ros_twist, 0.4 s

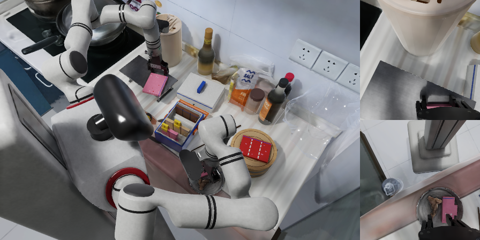R 262 -157 89, 0 0 -100, 8 100 0, 35. L 333 353 96, 8 7 -99, 68 -73 0, 55. Camera 9 -397 978, 27 46 -84, 86 -50 0

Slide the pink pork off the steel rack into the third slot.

right_twist: {linear: {x: 0.000, y: 0.000, z: 0.000}, angular: {x: 0.00, y: 0.00, z: 0.00}}
right_gripper: {position: 0.035}
left_twist: {linear: {x: -0.066, y: -0.002, z: 0.000}, angular: {x: -0.02, y: 0.00, z: 0.57}}
left_gripper: {position: 0.055}
